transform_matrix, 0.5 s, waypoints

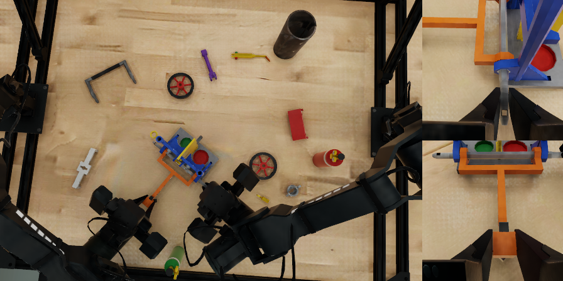R 215 -122 50, -57 41 -71, 58 82 0, 18. L 173 14 44, -41 -57 -71, -81 59 0, 7. Camera 148 21 756, -12 -1 -99, -7 100 0
right matrix: -0.580 0.579 -0.573 0.215 0.412 0.816 0.406 -0.122 0.703 -0.001 -0.712 0.050; gripper: 0.018
left matrix: -0.418 -0.810 -0.412 0.173 -0.580 0.587 -0.566 0.014 0.700 0.002 -0.715 0.044; gripper: 0.007

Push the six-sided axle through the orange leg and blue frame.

right matrix: -0.579 0.579 -0.574 0.215 0.412 0.815 0.407 -0.122 0.703 -0.001 -0.711 0.050; gripper: 0.000
left matrix: -0.419 -0.808 -0.414 0.168 -0.577 0.589 -0.566 0.007 0.701 0.001 -0.713 0.045; gripper: 0.000
